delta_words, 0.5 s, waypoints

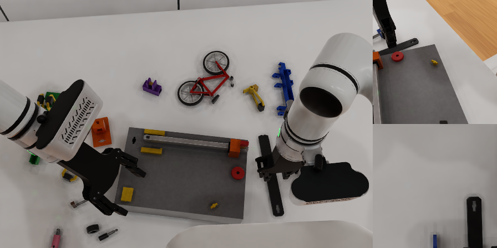R 162 711 235, 0 100 0, -99 0 -10, 28. L -95 649 186, 59 77 -24, -38 1 -92, 62. Camera 753, 0 91 43, 100 0 0

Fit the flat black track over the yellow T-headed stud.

R down 27 near 4 tipaway 0 open 1 L right 0 tipaway 0 open 1
